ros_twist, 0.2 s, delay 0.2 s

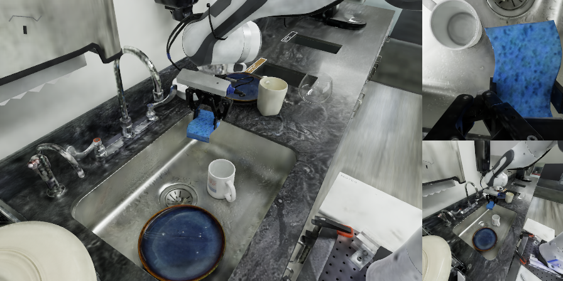R 607 -100 40, 0 14 -99, 97 22 3, 62. Camera 202 447 554, 43 -62 -65, -79 -60 5

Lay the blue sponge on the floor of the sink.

twist: {linear: {x: -0.003, y: 0.000, z: -0.100}, angular: {x: 0.04, y: 0.02, z: -0.29}}
gripper: {position: 0.022}
